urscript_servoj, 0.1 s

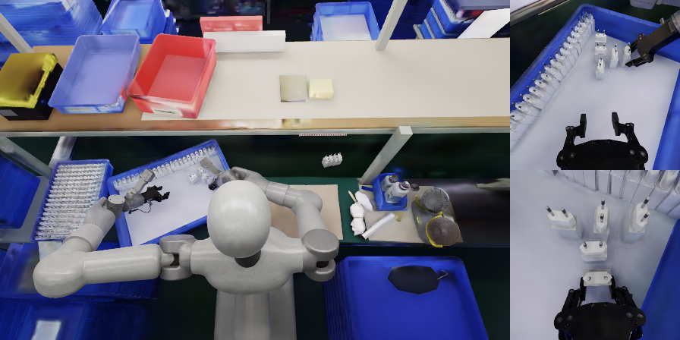R joints 54 -2 -80 -69 74 47 -24, 441 206 31, 33 47 -82, 79 -61 -3, 36. L joints -24 111 64 -106 -75 -3 -29, 345 416 154, 57 -41 -71, -58 -81 0, 42. Camera -155 -43 1313, 46 2 -89, 0 -100 -2
servoj([0.9438, -0.0265, -1.3944, -1.2029, 1.2926, 0.8261, -0.4131]) # right
rq_move(126) # right
servoj([-0.4211, 1.9393, 1.1197, -1.8586, -1.3061, -0.0600, -0.5106]) # left
rq_move(105) # left

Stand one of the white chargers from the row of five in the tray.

servoj([0.9508, -0.0246, -1.4032, -1.2010, 1.3017, 0.8264, -0.4138]) # right
rq_move(255) # right
rq_move(103) # left
